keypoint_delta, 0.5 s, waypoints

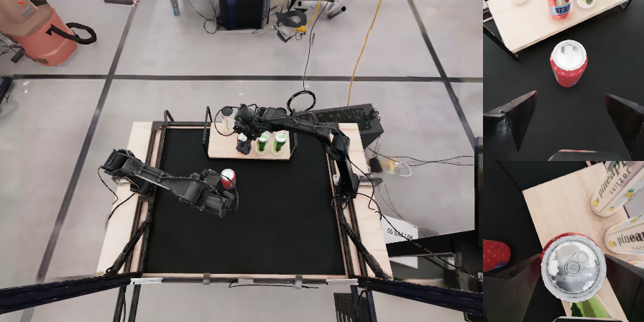R 8 886 495, -39 91 17, 39 -1 92, 66. L -100 875 270, 29 82 49, 86 0 -51, 76. Camera 1032, 0 92 40, 100 0 0

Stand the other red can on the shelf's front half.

R502498499494499487505499513 L528539548505500497497500502
